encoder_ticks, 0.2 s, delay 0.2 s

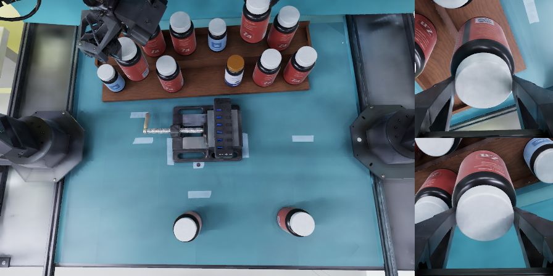R joints -35 22 -31 -1 101 -106, 262 -94 248, -1 -2 -100, 32 95 -2, 47. L joints 35 -6 13 -1 83 56, 183 199 207, -1 1 -100, -93 38 1, 47. Camera -133 4 676, 22 3 -97, -1 -100 -3
1655,2296,1694,2036,3193,841,47,2443,1984,2191,2041,2990,2690,47

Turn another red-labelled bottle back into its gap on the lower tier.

1624,2325,1712,2040,3137,673,35,2454,2009,2247,2039,2910,2559,35
